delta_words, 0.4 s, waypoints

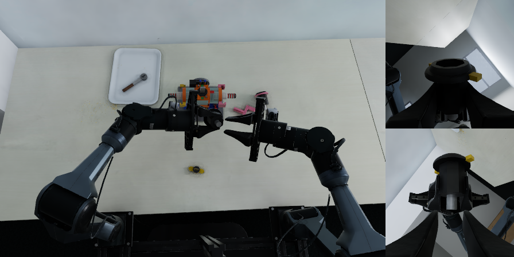R 105 653 243, -91 30 27, -4 60 -80, 29. L 71 690 271, 95 28 11, 9 -61 79, 36. Camera 993, 1 94 34, 100 -1 0

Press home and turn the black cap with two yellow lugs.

R right 16 up 2 near 4 tipright 1 L right 0 close 36
